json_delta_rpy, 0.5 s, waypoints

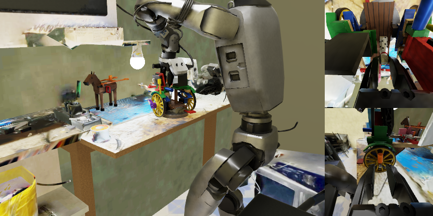R 193 -80 69, 27 95 -14, 96 -27 -2, 20. L 259 37 105, 18 -9 -98, 30 95 -3, 18. Camera -363 749 302, 64 -71 -29, -74 -67 0

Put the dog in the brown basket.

{"right": {"position": {"x": 0.1, "y": 0.0, "z": -0.1}, "grip": 0.26}, "left": {"position": {"x": 5.9, "y": -2.0, "z": 1.6}, "rotation": {"roll": 0.7, "pitch": -0.7, "yaw": 0.9}, "grip": 0.00}}
